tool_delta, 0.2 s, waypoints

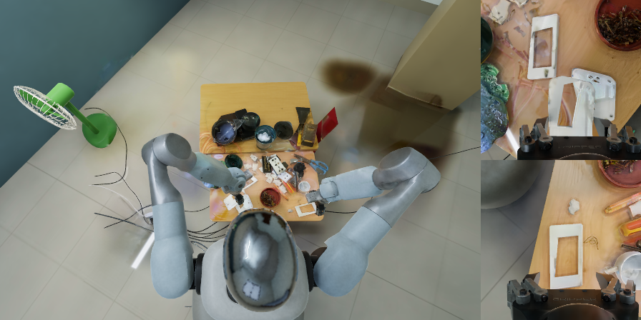R 364 1289 304, 0 100 1, -24 -1 97, 81. L -30 1285 344, 0 100 0, 59 0 -81, 66. Camera 1358, 0 92 40, 100 0 0

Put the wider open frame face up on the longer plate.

R509500521500500500499 L514523515499500500487
